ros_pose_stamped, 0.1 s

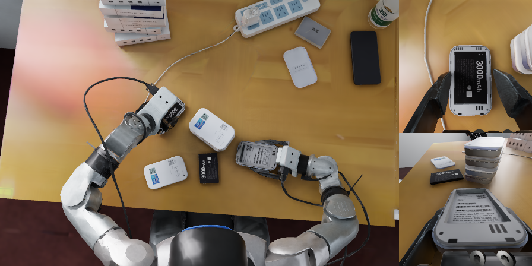R 226 -133 12, 25 92 -30, 96 -27 -3, 62. L 349 91 29, 41 -40 -82, -70 -72 0, 56. Camera 131 14 1115, 14 0 -99, -4 -100 0
right_pose: {position: {x: 0.2258, y: -0.1333, z: 0.0122}, orientation: {x: -0.647, y: -0.481, z: -0.464, w: 0.367}}
right_gripper: {position: 0.0624}
left_pose: {position: {x: 0.3489, y: 0.0910, z: 0.0290}, orientation: {x: 0.885, y: -0.358, z: 0.275, w: 0.113}}
left_gripper: {position: 0.0557}

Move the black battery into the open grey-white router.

right_pose: {position: {x: 0.2257, y: -0.1332, z: 0.0120}, orientation: {x: -0.647, y: -0.481, z: -0.464, w: 0.367}}
right_gripper: {position: 0.0450}
left_pose: {position: {x: 0.3488, y: 0.0922, z: 0.0280}, orientation: {x: 0.888, y: -0.354, z: 0.273, w: 0.112}}
left_gripper: {position: 0.0552}
